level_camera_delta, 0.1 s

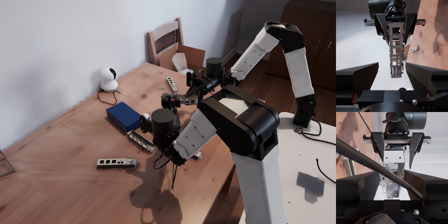R 73 468 660, -66 2 -75, -4 -100 1, 35. L 24 457 618, 20 2 98, 2 100 -2, 51. Camera 628, 0 62 78, 100 0 0

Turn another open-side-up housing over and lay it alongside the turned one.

R498495502501502502465 L502502499501502501501
